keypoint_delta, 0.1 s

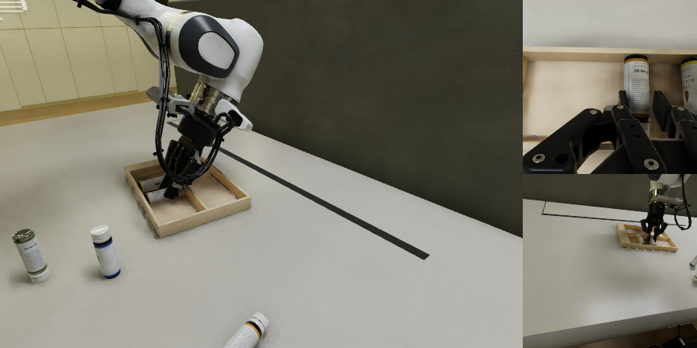R -191 310 563, -48 83 -29, -52 0 85, 30. Camera 334, -1 44 90, 100 1 0

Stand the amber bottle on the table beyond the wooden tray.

R494504493483498524513498474
